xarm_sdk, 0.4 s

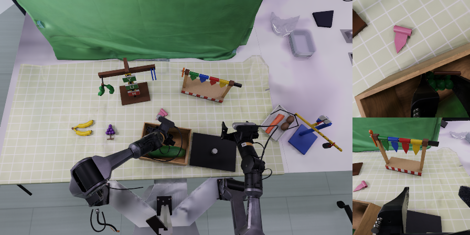R 257 -310 194, 82 0 -57, 0 -100 -1, 98. L 252 -5 53, 32 -20 -93, -55 -84 -1, 43. Camera 22 1 1045, 30 -7 -95, -4 -100 6
right.set_servo_cartesian([256.6, -310.5, 194.2, -179.3, -55.5, -0.7])
right.set_gripper_position(841)
left.set_servo_cartesian([252.4, -5.4, 53.3, -179.3, -22.3, -33.5])
left.set_gripper_position(372)

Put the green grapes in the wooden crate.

right.set_gripper_position(850)
left.set_servo_cartesian([250.7, -5.9, 45.3, -179.8, -21.9, -33.2])
left.set_gripper_position(283)
